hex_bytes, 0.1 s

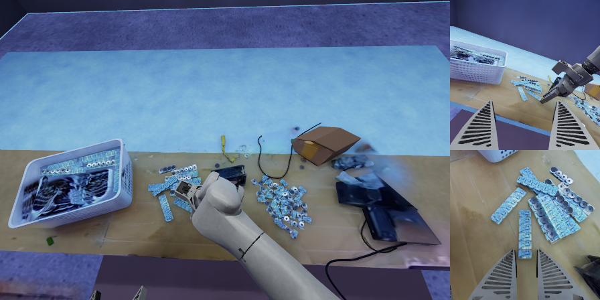R -133 738 205, -31 94 15, 44 0 90, 41. L -272 570 -35, 4 40 91, 95 -29 8, 119. Camera 759, -4 85 53, 100 4 0

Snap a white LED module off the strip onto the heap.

7FF7FE7F8800800800A8580080080080080080002B
